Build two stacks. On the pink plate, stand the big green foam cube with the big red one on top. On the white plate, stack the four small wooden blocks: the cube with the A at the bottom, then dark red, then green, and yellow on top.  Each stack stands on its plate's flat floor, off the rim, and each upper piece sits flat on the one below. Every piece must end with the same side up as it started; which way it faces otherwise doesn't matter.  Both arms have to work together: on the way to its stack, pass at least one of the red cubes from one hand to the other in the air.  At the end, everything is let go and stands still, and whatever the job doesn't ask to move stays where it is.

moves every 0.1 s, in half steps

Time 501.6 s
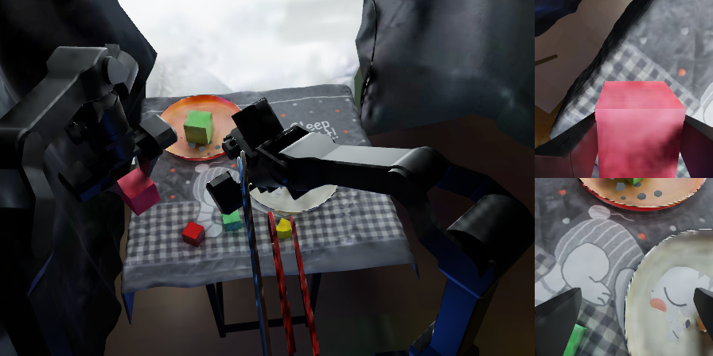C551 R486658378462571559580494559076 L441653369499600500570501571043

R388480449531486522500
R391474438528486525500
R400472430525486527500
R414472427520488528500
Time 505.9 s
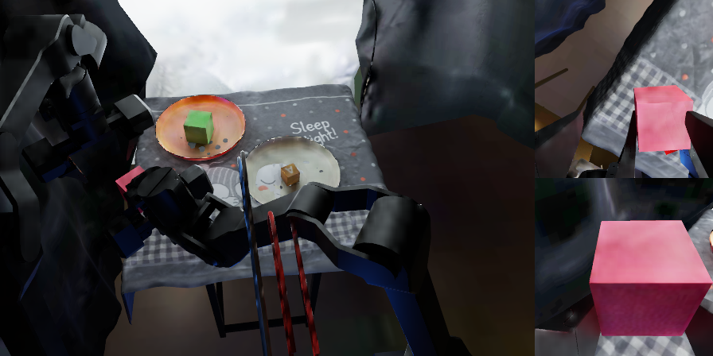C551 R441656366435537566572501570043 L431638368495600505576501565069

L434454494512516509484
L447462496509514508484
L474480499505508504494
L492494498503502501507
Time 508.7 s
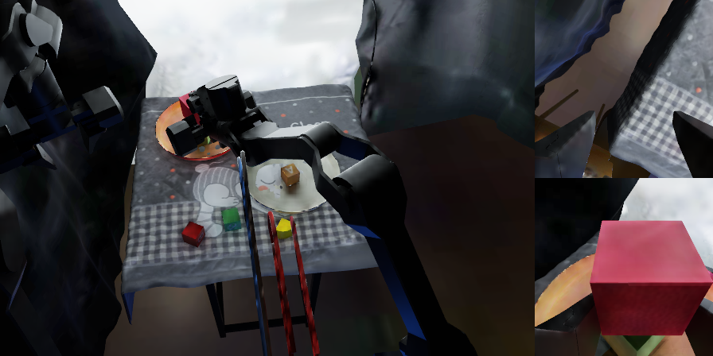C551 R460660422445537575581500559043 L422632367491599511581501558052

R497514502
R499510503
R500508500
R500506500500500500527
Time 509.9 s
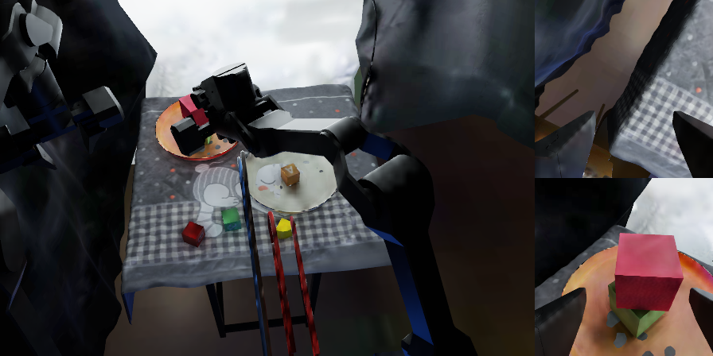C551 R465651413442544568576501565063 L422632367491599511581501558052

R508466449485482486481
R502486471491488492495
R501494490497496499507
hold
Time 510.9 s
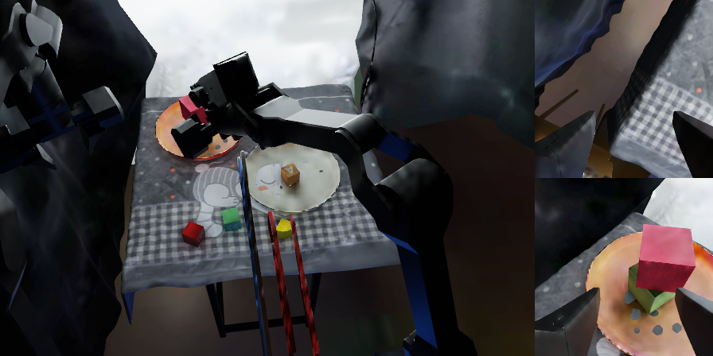C551 R465649403439554559570501572051 L422632367491599511581501558052

R483574305470460460500
R503588256464450449500
R527576270469452453500
R534548342479468468500
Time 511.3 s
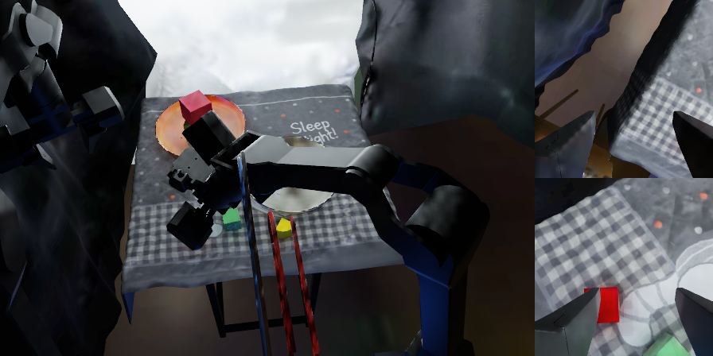C551 R467663359447581526544501590051 L422632367491599511581501558052

R520520434492486486500
R505504488
hold
hold
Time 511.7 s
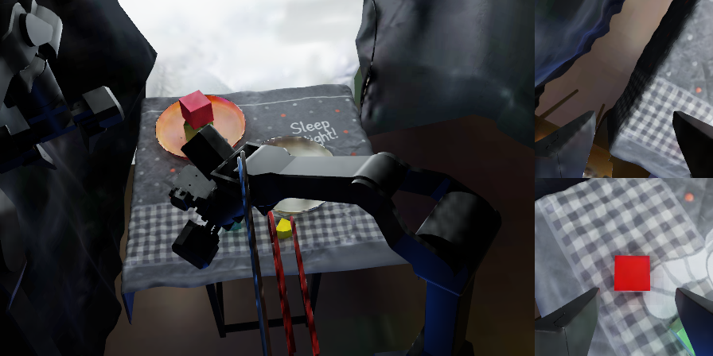C551 R469664354449583522541501591051 L422632367491599511581501558052

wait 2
R494510501
R489520501
R487524501
R488524502
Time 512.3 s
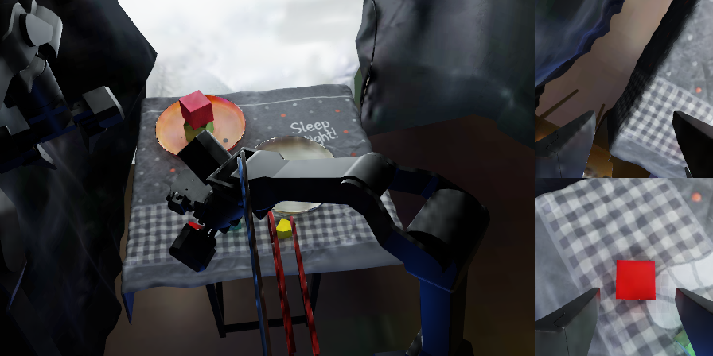C551 R467668355449583522541501591051 L422632367491599511581501558052

R486524503
R487526505500502500500
R485524506500502500488
R485524506500502500488
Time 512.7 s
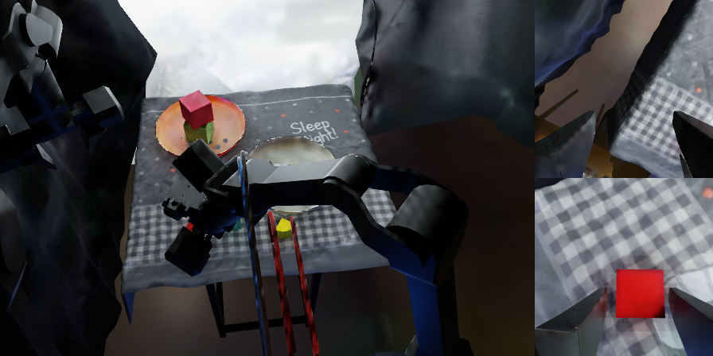C551 R464673356449583523542501591039 L422632367491599511581501558052

R490512506
R497506502500500500480
R498502501500500500475
R498502501500500500488
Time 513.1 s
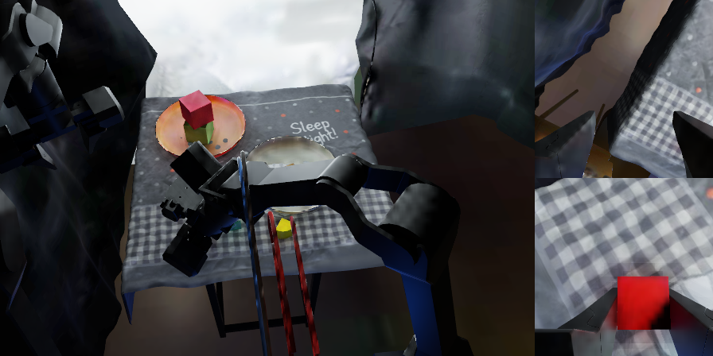C551 R463674356449583523542501591026 L422632367491599511581501558052

R501504502499500498490
R500482500500500500491
R502460499500500500491
R502444499
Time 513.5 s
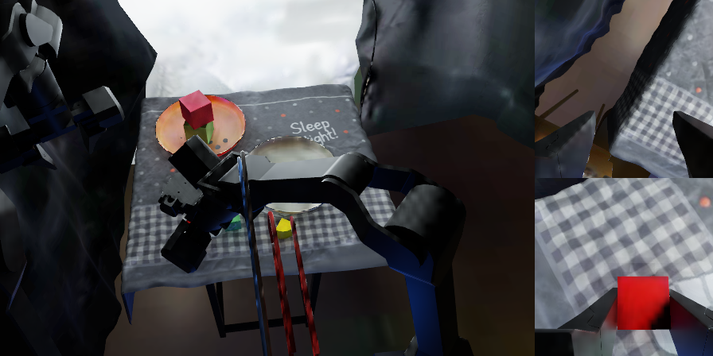C551 R463669356449583523542501591025 L422632367491599511581501558052

R500436500
R500462500
R500488500
hold
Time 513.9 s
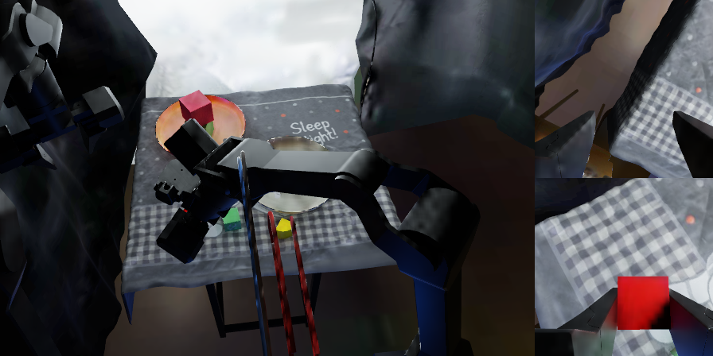C551 R463663356449583523542501591025 L422632367491599511581501558052

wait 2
R519498517500510500490
R570496559500532500490
R638494601499560498490
R688494616497578499490
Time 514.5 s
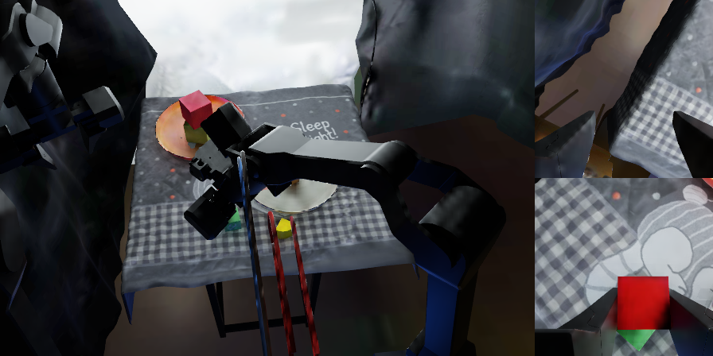C551 R481662369457583536565501576025 L422632367491599511581501558052

R704492600500582500490
R683494570501572502490
R622498536501546502490
R551500512500520500490
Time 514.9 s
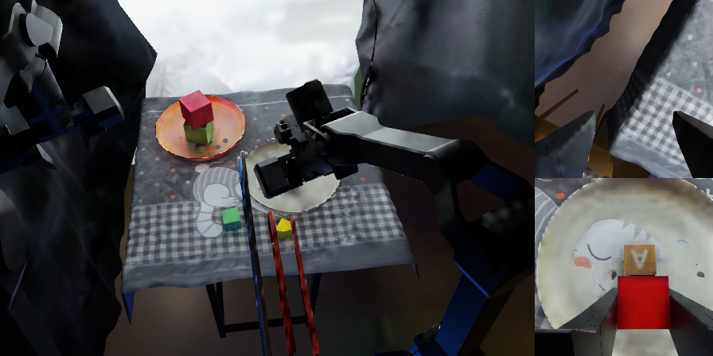C551 R512661382476583550591501542025 L422632367491599511581501558052

R507500500
hold
hold
hold
R496500509
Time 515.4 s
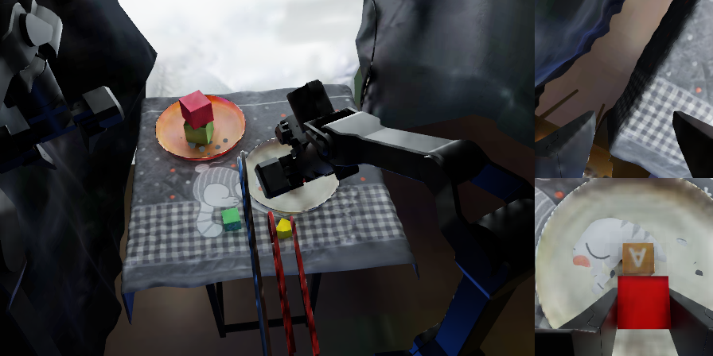C551 R512661382476583550591501542025 L422632367491599511581501558052

R492502518
R492504526
R492504526
R492504523500498500490
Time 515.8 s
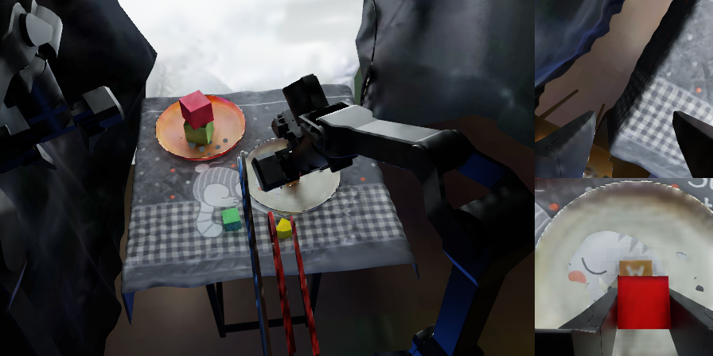C551 R510662387476583550591501541025 L422632367491599511581501558052

R491506524
R491510521
R494516517
R496516509
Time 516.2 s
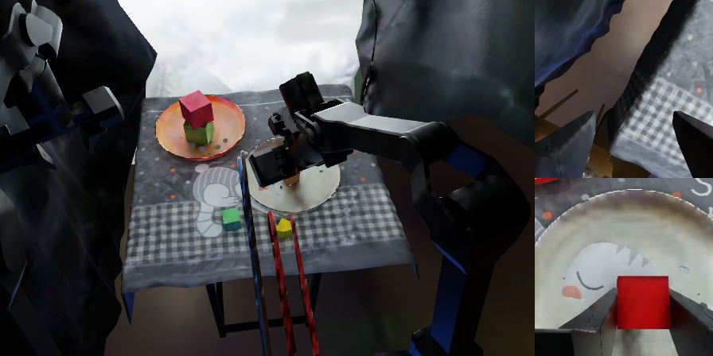C551 R509664390476583550591501542025 L422632367491599511581501558052

R498514504
R498508501
R498508501
R501504502500500500525
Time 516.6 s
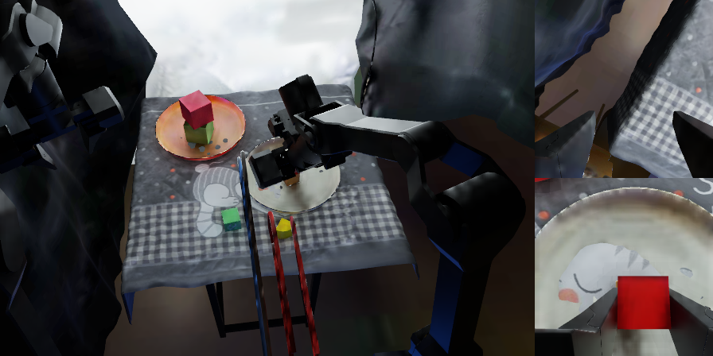C551 R509666391476583550591501542028 L422632367491599511581501558052

R500502500500500500525
R499502498500500500517
hold
R506480487
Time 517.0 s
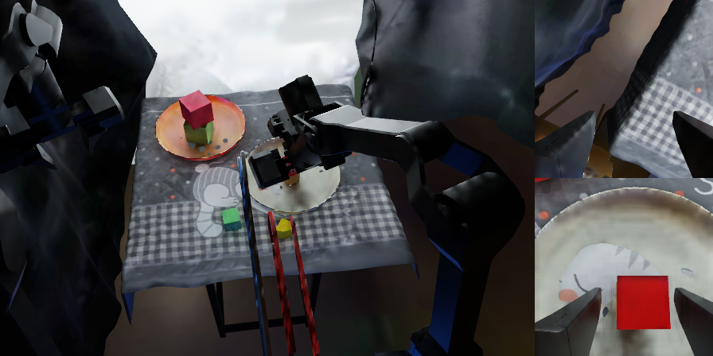C551 R509665390476583550591501542049 L422632367491599511581501558052

R512462477
R526432476504502502500
R536412479509506504500
R544402489515510505520
